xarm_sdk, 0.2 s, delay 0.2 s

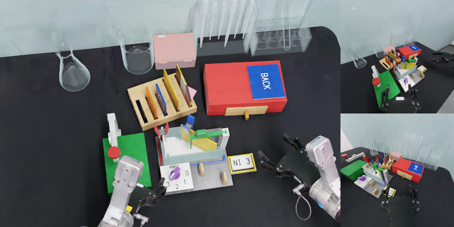R 441 -226 122, 79 48 -38, 52 -86 0, 69. L 374 79 151, 75 -33 -57, -40 -91 0, 68. Camera 96 35 1084, 42 -2 -91, -4 -100 0
right.set_servo_cartesian([440.7, -226.4, 122.1, 179.7, -67.8, 31.5])
right.set_gripper_position(841)
left.set_servo_cartesian([374.0, 79.2, 150.6, 179.7, -55.2, -23.7])
left.set_gripper_position(838)

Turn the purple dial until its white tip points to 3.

finish()
